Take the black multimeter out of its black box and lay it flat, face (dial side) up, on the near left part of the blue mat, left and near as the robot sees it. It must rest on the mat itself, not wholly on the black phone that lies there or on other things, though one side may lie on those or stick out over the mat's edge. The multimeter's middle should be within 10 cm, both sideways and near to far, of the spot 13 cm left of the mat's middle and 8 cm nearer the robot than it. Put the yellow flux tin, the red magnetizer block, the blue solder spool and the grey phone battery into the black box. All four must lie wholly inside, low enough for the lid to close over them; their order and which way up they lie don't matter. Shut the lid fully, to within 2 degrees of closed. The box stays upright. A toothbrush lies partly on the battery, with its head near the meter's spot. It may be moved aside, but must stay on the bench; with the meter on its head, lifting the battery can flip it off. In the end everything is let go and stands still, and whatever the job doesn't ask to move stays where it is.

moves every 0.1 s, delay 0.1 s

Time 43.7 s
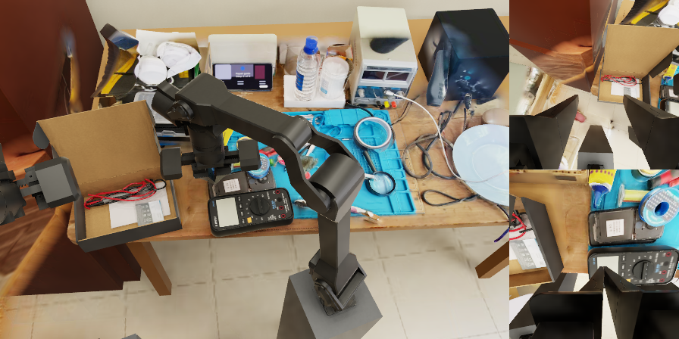C558 R479691366501600500599499511000 L412639332478579557594500535055

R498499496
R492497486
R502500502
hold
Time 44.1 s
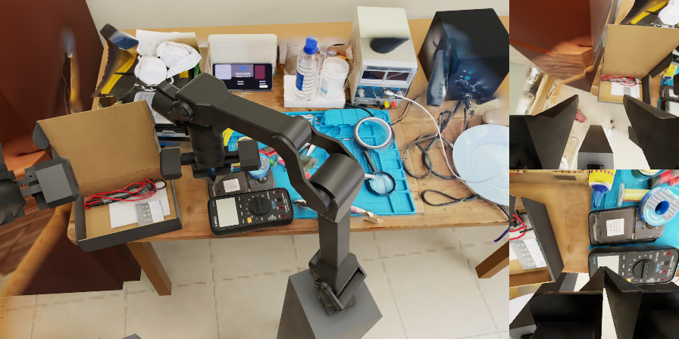C558 R479690366502600500599498511000 L412639332478579557594500535055

hold
hold
R503502504503500500514
R507504508506500500509
R510504510508500500516
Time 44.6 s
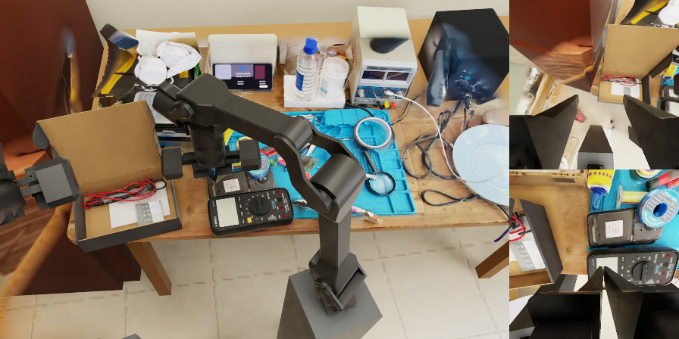C558 R480691367502600503599498511013 L412639332478579557594500535055

R510503510508500500500
R509503511508500500514
R509504511508500500507
R510504510508501500513
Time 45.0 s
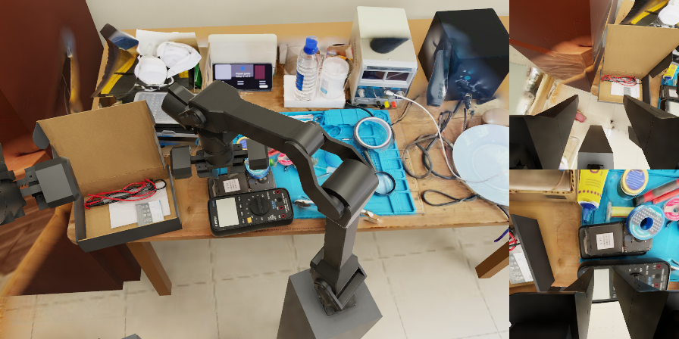C558 R484693371502599514599496511026 L412639332478579557594500535055

R510504510508501500508
R510504511508500500514
R509504511508500500509
R510504510508500500513
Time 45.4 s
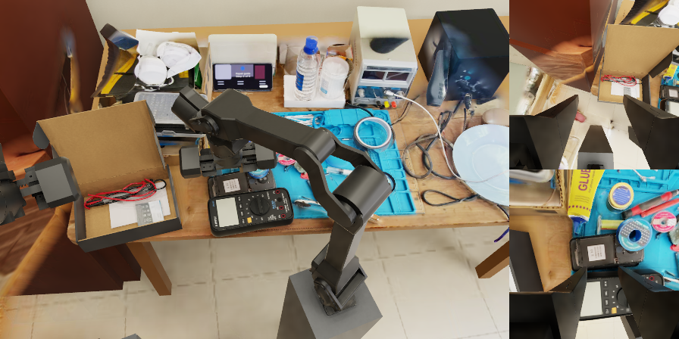C558 R488695375502597525599495510043 L412639332478579557594500535055

R510503510508500500508
R510503510508500500513
R509503511508501500508
R510504510507501500513
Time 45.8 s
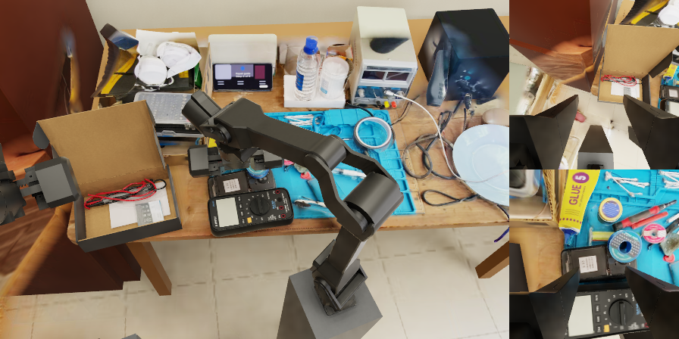C558 R492696379503593536599494509059 L412639332478579557594500535055

R509504510507500500509
R506503506504500500505
R506503505504500500500
R506502506505500500500
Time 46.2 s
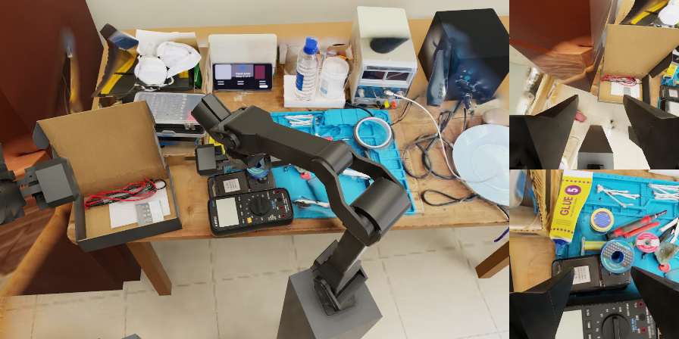C558 R495697382502591542599493509068 L412639332478579557594500535055

R506502507505500500500
R506502506504500500500
R505503505503500500500
R506503505503501500500
